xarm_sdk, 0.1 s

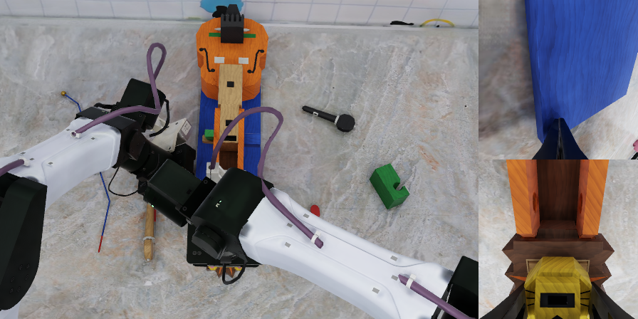R 241 12 108, 20 0 -98, 0 -100 0, 42. L 374 65 23, -1 -60 -80, 0 -80 60, 0. Camera 1 8 841, 47 -2 -88, 1 -100 2
right.set_servo_cartesian([241.5, 12.2, 107.8, -180.0, -11.2, 0.2])
right.set_gripper_position(391)
left.set_servo_cartesian([374.2, 65.4, 23.2, 142.9, 0.3, -0.4])
left.set_gripper_position(0)

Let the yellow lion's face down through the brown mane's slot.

right.set_servo_cartesian([242.7, 12.1, 106.9, -180.0, -11.3, 0.2])
right.set_gripper_position(530)
left.set_servo_cartesian([374.4, 65.3, 23.3, 142.9, 0.3, -0.4])
